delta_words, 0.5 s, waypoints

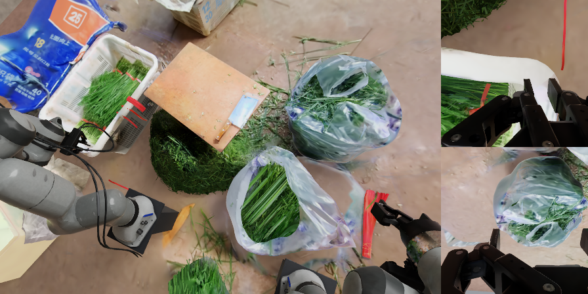R 339 657 3, 19 88 44, -93 1 37, 88. L -880 1025 318, 7 100 -4, -42 -1 -91, 22. Camera 1444, -16 95 27, 99 17 0

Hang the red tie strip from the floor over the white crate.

L left 31 up 8 near 114 tipaway 2 ccw 2 tipleft 1 close 1
